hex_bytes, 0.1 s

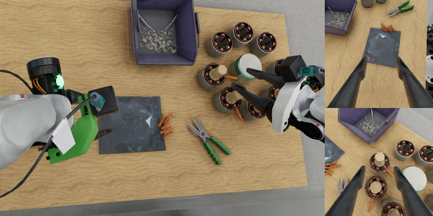R 352 590 201, -55 61 57, 72 -1 70, 40. L 103 571 113, 76 62 21, 27 -1 -96, 40. Camera 712, 31 93 21, 95 -32 0

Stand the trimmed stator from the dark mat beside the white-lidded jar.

done
